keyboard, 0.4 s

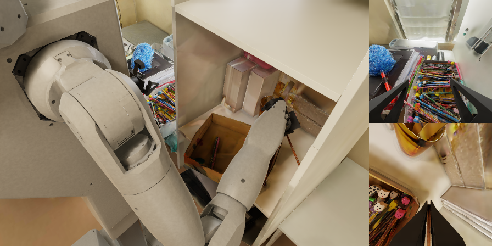R 382 732 634, 45 83 33, 87 -48 4, 6. L -162 736 951, 64 38 67, 72 3 -70, 89. Camera 1053, 0 73 68, 100 0 0

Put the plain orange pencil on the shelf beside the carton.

R> d5 f2 w3 i1 e1 j3 x6
